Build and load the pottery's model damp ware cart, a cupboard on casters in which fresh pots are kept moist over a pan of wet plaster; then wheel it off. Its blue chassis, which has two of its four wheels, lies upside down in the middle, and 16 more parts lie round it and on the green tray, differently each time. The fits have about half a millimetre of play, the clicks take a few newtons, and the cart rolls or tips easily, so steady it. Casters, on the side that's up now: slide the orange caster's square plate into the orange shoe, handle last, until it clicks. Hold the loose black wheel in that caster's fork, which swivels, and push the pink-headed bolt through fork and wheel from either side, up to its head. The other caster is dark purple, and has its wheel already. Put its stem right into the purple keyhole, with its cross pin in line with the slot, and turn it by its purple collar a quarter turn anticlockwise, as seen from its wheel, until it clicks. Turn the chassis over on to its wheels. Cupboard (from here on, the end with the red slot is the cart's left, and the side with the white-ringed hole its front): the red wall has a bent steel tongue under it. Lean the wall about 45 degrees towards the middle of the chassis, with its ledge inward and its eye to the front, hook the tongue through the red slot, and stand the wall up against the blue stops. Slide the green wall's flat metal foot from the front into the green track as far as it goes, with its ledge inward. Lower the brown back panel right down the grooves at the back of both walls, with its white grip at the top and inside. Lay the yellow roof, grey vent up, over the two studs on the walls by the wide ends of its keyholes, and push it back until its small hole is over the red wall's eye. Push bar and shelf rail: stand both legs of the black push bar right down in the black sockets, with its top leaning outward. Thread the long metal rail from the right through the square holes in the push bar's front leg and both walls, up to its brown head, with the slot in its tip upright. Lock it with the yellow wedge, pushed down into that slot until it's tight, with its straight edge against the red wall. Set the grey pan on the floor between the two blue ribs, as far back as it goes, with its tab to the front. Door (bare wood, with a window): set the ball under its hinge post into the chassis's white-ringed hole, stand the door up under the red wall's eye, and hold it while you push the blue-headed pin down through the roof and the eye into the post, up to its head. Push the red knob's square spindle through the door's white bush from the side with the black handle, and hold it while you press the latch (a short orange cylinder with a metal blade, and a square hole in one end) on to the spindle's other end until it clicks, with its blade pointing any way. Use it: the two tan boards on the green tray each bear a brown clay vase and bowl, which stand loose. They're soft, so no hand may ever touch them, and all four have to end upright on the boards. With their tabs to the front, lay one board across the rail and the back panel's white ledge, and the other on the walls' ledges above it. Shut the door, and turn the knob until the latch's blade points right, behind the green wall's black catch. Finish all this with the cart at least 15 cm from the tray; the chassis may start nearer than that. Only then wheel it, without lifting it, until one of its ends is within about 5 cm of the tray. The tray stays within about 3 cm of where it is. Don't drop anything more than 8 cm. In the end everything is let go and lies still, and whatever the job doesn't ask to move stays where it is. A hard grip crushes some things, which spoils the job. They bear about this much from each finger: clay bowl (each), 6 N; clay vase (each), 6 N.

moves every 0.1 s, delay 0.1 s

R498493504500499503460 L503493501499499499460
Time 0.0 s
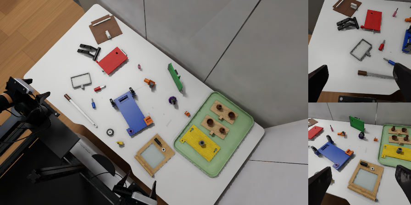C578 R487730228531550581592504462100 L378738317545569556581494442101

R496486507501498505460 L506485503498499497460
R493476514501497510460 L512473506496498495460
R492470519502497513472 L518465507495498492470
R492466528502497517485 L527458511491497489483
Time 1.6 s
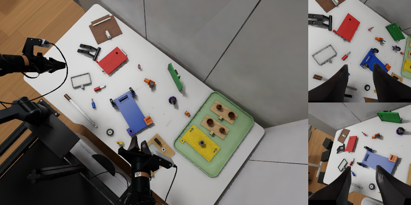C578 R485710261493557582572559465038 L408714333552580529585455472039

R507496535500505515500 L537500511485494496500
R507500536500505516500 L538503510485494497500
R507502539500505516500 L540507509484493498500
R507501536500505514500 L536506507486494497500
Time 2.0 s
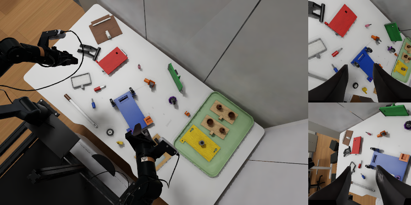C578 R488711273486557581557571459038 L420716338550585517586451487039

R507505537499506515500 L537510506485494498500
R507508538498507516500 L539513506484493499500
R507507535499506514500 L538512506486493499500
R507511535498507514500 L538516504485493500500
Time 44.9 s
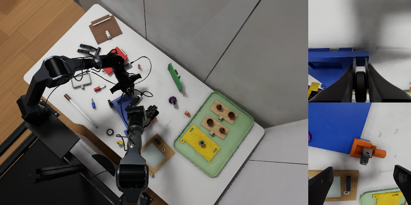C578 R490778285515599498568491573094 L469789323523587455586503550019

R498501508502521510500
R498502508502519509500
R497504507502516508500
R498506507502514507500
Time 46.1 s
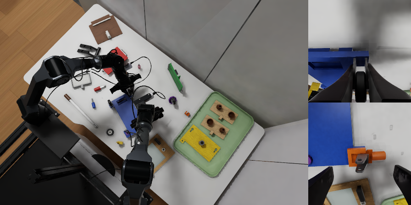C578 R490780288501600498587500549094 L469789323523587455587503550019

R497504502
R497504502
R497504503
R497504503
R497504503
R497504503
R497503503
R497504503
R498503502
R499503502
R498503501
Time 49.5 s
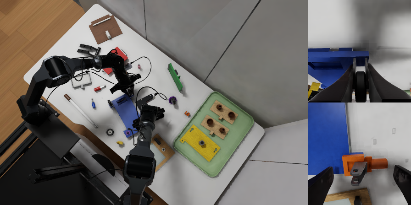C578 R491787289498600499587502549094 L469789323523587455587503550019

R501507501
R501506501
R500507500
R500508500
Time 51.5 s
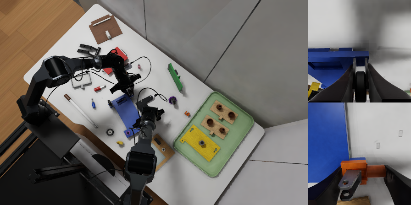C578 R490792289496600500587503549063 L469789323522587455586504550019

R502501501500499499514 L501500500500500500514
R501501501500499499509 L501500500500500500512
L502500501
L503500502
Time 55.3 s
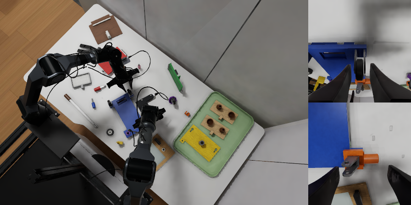C578 R492781287498600500587502550075 L466779329521588457587502548027

R495462464511504498500 L498481524520509500500
R501472486516507497500 L497495522522511502500
R506478511521509497500 L499501521522512502500
R508481529523509497500 L502501522523513501500
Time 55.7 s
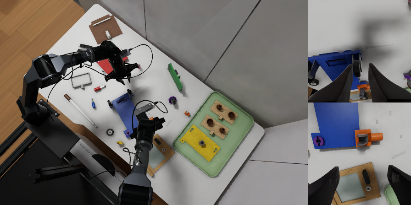C578 R491771277500600508589496546075 L465774335517594471592496540025

R509481533523509498500 L504500524523513501500
R508482530520507498500 L505498524523514500500
R507482527517506499500 L506497524522514500500
R505484520514504499500 L508496524522515500500
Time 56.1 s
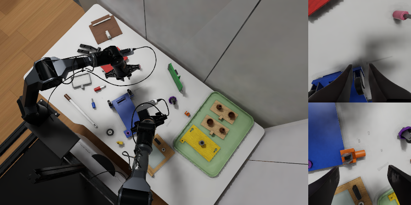C578 R493767288506595531592483535075 L464777341510599493597492522025

R504485515511503500500 L509495523522516500500
R502488509508502500500 L511494521521517500500
R501490505505502500500 L512494520521518500500
R501491502504501500500 L513494518520518500500
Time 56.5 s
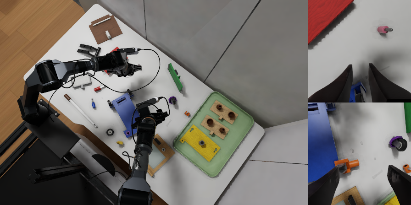C578 R494765292507592538593480532075 L466777347509599511599490505025

R501491501503501500500 L514493517520518501500
R500491501 L516493516520518501500
R500491501 L517493514519518501500
R500491501 L518494512517517500500
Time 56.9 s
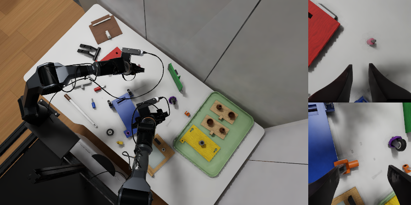C578 R495765292507592539593480531075 L470775352512594532598493482025

R500491501 L517495510515516500500
R500491501 L513497507510511500500
R500491501 L511500507508509500500
R500491501 L509503507506507500500
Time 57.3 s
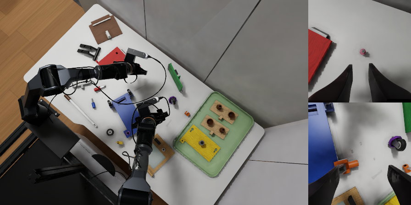C578 R495765292508592539593480530075 L474774355517589542594498467025

R501491501 L510503507506507500500
R501493501 L508504506504505500500
R500496501 L506504506503503499500
R499497501 L506504507
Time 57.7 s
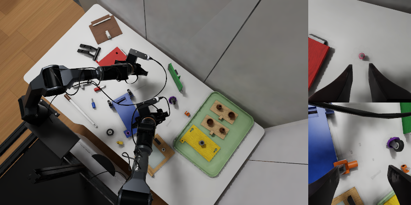C578 R495764292508591540593479530075 L476776356518587545592500462025

R499497500 L505502507
R500497500 L504501506
R500497500 L503499506
R500497500 L503497506
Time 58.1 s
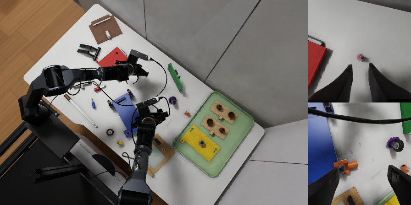C578 R495764292508591540593479530075 L477778356519587545592501460025

R500497500 L503497506
R499497500 L503497505
R499497500 L503497505
R500497500 L503497505
R500498500 L502497506
R500498500 L502497506
R499497501 L503497504
R499498500 L502497504
R499498500 L502497504
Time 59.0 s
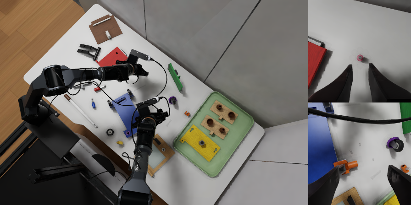C578 R495764293508591540593479530075 L477778357520587546592500460025

R500498500 L502497504
R500497500 L502497504
R500498500 L502497504
R499498500 L502497503
R500498500 L502498503
R500497500 L502498502
R500497500 L502498501
R499498501 L502498501
R499498501 L502498501
R499497500 L502498501
R500497500 L501498501
R500498500 L501499501
R500498500
R500497501 L503507505500499500500
R500497501 L504512508500497501500
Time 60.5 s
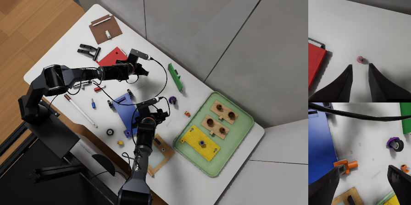C578 R495764292508591540593479530075 L477778357520587546592500460025

R499497501 L504513508
R499497501 L502513508
R500498500 L500510507
R500497500 L501509507
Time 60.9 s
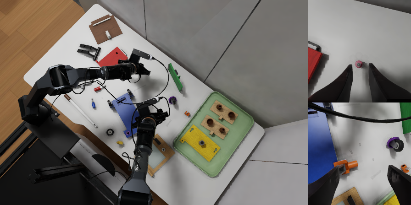C578 R495764292508591540593479530075 L479782360519587546592501461025

R500497501 L502507506
R499498501 L503505505
R499497500 L503505504
R500497501 L503505504
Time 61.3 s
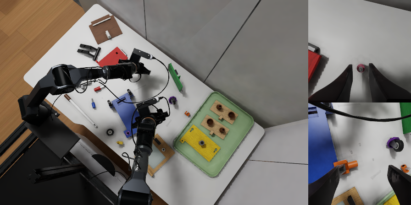C578 R495764292508591540593479530075 L479785361518587546592502462025

R500497501 L502506505
R500497500 L502504504500499499475
R500498500 L501501503500499499475
R500498501 L501499501500499499488
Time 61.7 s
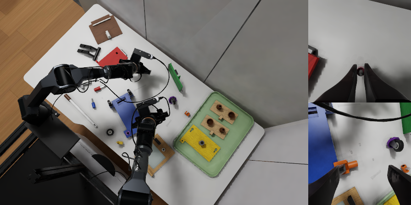C578 R495764292508591540593479530075 L479787362518587546593501462009

R499497501 L501499501501500499495
R499497501 L501499501501500499495
R499497501 L501499501500500499495
R500497500
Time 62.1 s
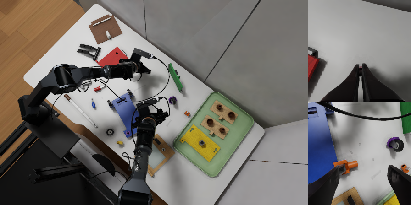C578 R495764292508591540593479530075 L479787363518587547593501462005

R500498500
R500498500
hold
hold
R500498501
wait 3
R502497493499500502460 L500492500
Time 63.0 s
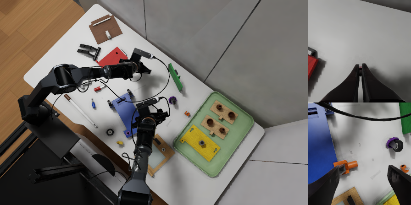C578 R495763292508591541593479530075 L479787363518587547593501462005

R504496486498501504460 L500484500
R505494476496500508471 L500477490497499499496
R504493468495500511490 L500470481493499498496
R498489464496497514500 L499473470488498498496
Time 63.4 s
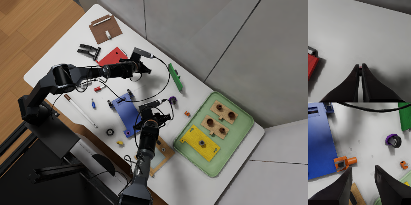C578 R497761289504591540594483529034 L480784362519587545593499462005

R492486464498496516500 L499478459484499497496
R490489474499495513500 L500486465487500498496
R487488480502495512500 L500489462486501498496
R486486483505494512500 L498491459485501498496
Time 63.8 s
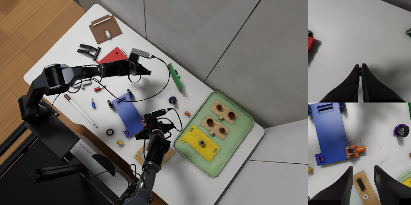C578 R496756279490591540595497531033 L480776352523592532593489466005

R486486485505494512500 L497492460485501499496
R485486489506494511500 L498491456484501498496
R485486492507494510500 L499490453483501498496
R486488494506494508500 L499491456484502498496
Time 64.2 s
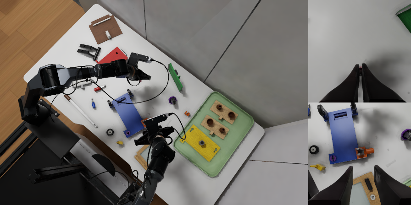C578 R493751275478586546593505535033 L480773340526595517593480468005

R487492497506495507500 L499491455484502497496
R488496500505496506500 L499490453483502497496
R489499500504496505500 L499491457485502497496
R490502502502497504500 L500490455484502496496
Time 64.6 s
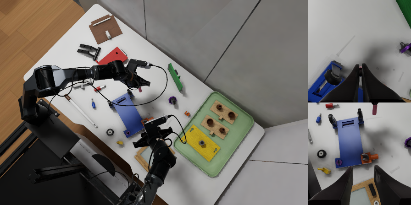C578 R491748275472581551592507539033 L481770327530595500592471473005

R491505503501498503500 L500489453483503495496
R492506503 L500489458485502495496
R494506501 L502487457484502494496
R495505501 L504485456483501493496
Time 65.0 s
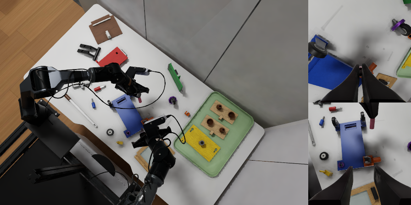C578 R489749276470580552591508540033 L481767315535592483590462478005

R496504500 L503487462486500494496
R496504500 L504485462485499493496
R496504500 L503485463485499493496
R496504500 L503486468486499494496
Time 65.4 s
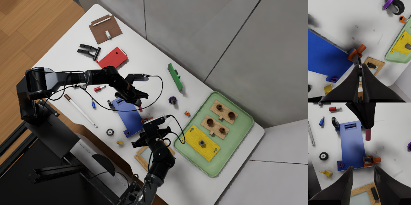C578 R489749276470580553591508540033 L482763303541585468587453487005

R496504500 L503487471488499494496
R496504500 L503488475489498495496
R497503500 L502489478491498495496
R498501500 L502491482493499496496
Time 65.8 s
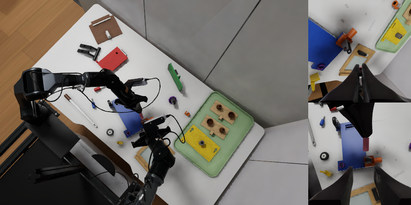C578 R489750276469580552591509540033 L483760295547578459585447496005

L501492485494499496496
L501493486494499497496
L501493487494499497496
L501493487495499498496
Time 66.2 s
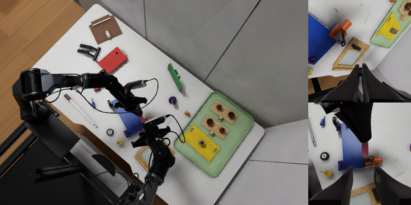C578 R489750276469580552591509541033 L484758292551573455583444503005

L500493488495499497496
L500493488495499497496
L500494490497499498496
L500495492
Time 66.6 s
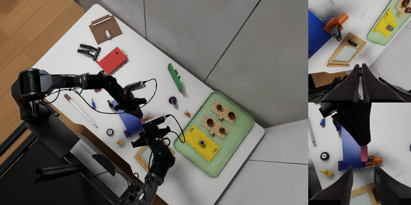C578 R489750276469580552591509541033 L484757290554570453581442507005

L499497494
L499498495
L498499495
L498498495
L499498495
L499498495
L499498495
L499498495
L499498495
L499498495
L499498496
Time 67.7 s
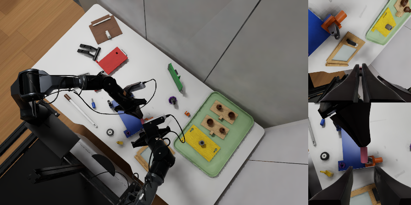C578 R488750276469580552591509541033 L484756289555569453581441508005

L499499497
hold
hold
hold
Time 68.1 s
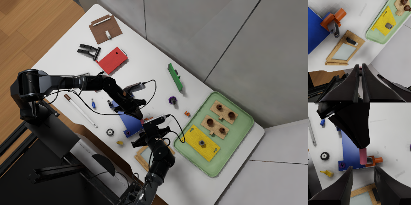C578 R488750276469580552591509541033 L484755288555569452581441508005

hold
R497508505499499500500
R495514509498499501500
R496513509
R498511509
R499510509
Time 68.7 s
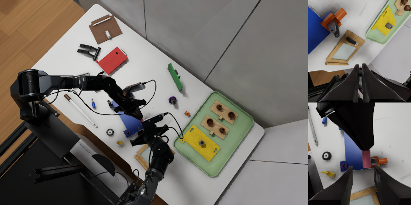C578 R486754278466580549590513542033 L484756288555569452581442508005

R499511509
R499511507
R499509504
R499509502
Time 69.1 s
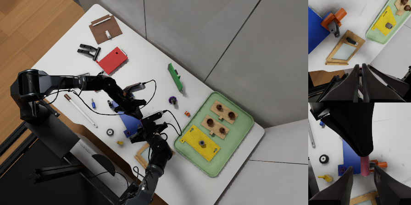C578 R485756281466580550590512542033 L484756288555569452581442508005

R499509502
R498510503
R498510503
R499508501499500499467
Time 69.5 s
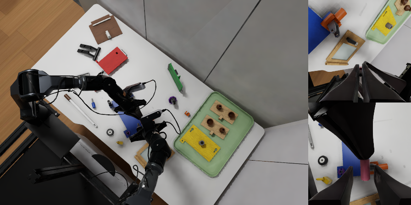C578 R485757282466580550590512542033 L484756288555569452581442508005

R501505499499500499467
R501504498500500499482
R501503498500500499488
R501503498500500499488
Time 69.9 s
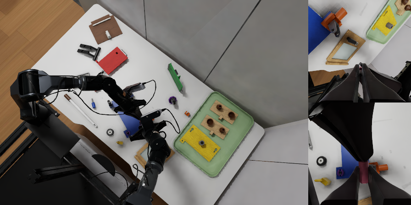C578 R484759283467580550590511542013 L484756288554569452581442508005

R501503498499500500488
R501503498
R501503498
R501503498
R501503498
R501503498
R500503499
R500503499
R500502499
R500502499
R500502499
R500502499
R501502499
R501502499
R500502499
R500502499
R500502499
R500502499
R500502499
R500502499
R501502499
R501502499
R500502499
R500502499
R500502499
hold
L500499500500500500516
R500502499 L500499500500500500516
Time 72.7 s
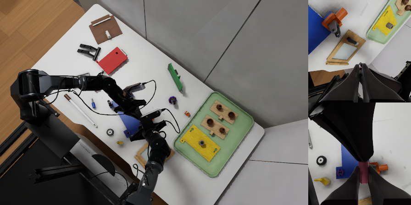C578 R484759283466580549590511543013 L484756288554569452581442508006

L500499500500500500512
hold
R501498501
R501497501
